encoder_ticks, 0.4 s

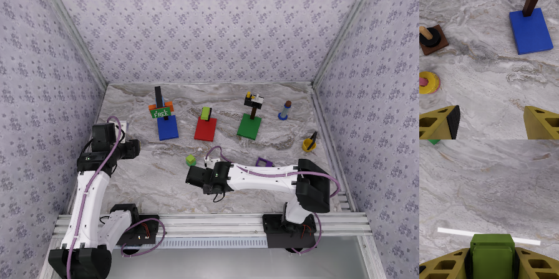R joints 74 93 66 -54 16 64, 131 -12 88, 30 6 -95, 14 -99 -2, 31. L joints 0 50 51 -51 1 1, 250 312 199, 64 1 -77, 2 -100 0, 53. Camera -169 -1 957, 50 0 -86, 0 -100 -1
2889,3110,2804,1430,2224,2781,31,2052,2613,2630,1466,2059,2056,53

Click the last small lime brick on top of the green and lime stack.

2840,3178,2965,1365,2164,2599,20,2052,2613,2630,1466,2059,2056,54
